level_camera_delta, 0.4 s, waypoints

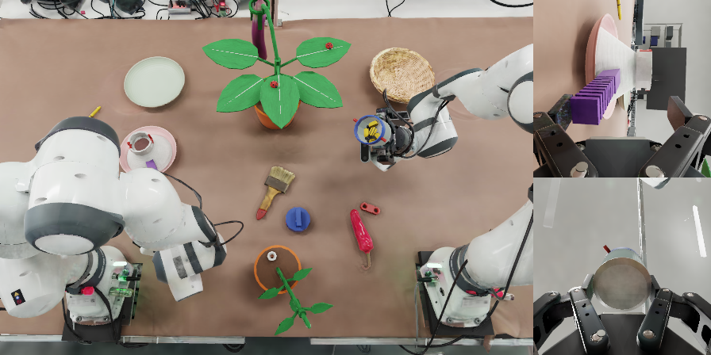R 250 676 361, -57 -78 -27, 0 33 -94, 65. L -353 974 321, -43 16 89, -6 -99 14, 85. Camera 1053, -1 94 35, 100 1 0

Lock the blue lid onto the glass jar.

R500500500500500500460 L547487441498498495488
